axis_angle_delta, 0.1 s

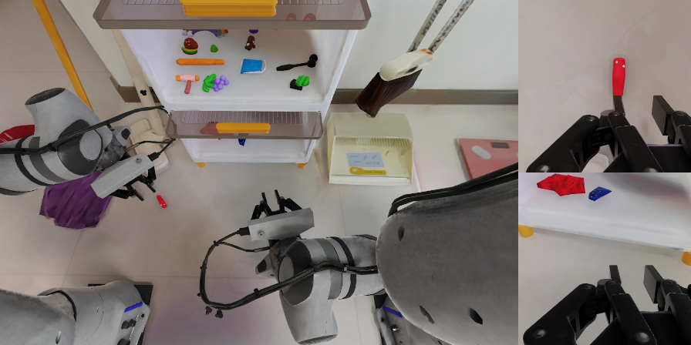R 286 -20 100, 88 21 -43, 23 -97 1, 32. L 309 352 56, -19 -16 -97, -66 75 1, 36. Camera 66 3 711, 43 1 -90, 2 -100 -1

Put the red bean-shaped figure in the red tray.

right position: 0.2 0.5 0.1; rotation: 0.91 -0.24 0.35 0.5
left position: 0.5 -1.1 -0.1; rotation: 0.19 -0.09 0.98 1.3; gripper: 3.7
